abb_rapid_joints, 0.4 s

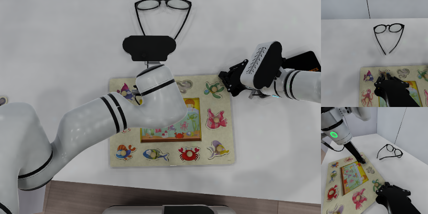R joints 31 105 -105 -46 -96 -48 102, 422 -118 21, 33 57 -75, 87 -50 0, 0. L joints -65 -123 131 50 147 71 -246, 384 56 22, 28 9 -96, 1 -100 -9, 17. Camera 151 2 852, 23 4 -97, 1 -100 -4
T_ROB_R: MoveAbsJ [31.0,104.9,-105.0,-45.6,-95.9,-47.7,101.8], vmax, fine, tool0;
T_ROB_R: g_MoveTo 0.0;
T_ROB_L: MoveAbsJ [-65.2,-122.8,131.2,49.8,147.0,71.1,-246.2], vmax, fine, tool0;
T_ROB_L: g_MoveTo 16.9;

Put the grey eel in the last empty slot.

T_ROB_R: MoveAbsJ [31.0,104.9,-105.5,-45.3,-96.4,-47.6,102.0], vmax, fine, tool0;
T_ROB_L: MoveAbsJ [-65.3,-122.4,131.5,50.0,146.6,70.9,-246.3], vmax, fine, tool0;
T_ROB_L: g_MoveTo 15.2;
